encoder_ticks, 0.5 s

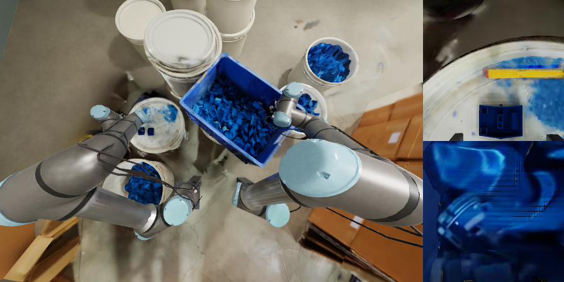R joints 69 -65 113 -139 -104 15, 532 -359 509, -8 -23 -97, 57 79 -23, 54. L joints 121 -51 103 -146 -83 116, 455 687 438, -1 13 -99, 100 8 0, 74. Camera 248 74 1308, 13 1 -99, 2 -100 -1
2837,1312,3336,463,864,2217,54,3420,1470,3222,392,1103,3367,74

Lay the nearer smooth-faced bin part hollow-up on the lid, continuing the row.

2837,1311,3335,465,866,2216,27,3420,1470,3222,392,1103,3367,75
